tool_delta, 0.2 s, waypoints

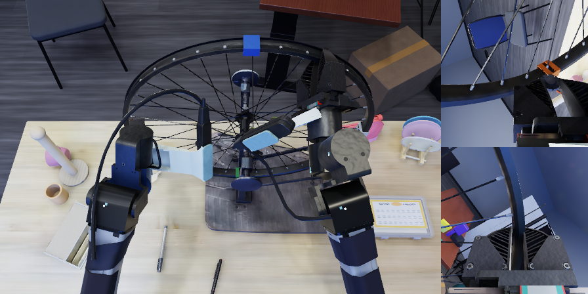R 163 487 448, 0 -29 96, 41 -87 -26, 17. L -205 702 420, -18 52 84, -1 85 -53, 28. Camera 1117, -2 88 48, 100 3 0

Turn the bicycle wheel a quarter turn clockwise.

R498501501498499501497 L500509503496499501494
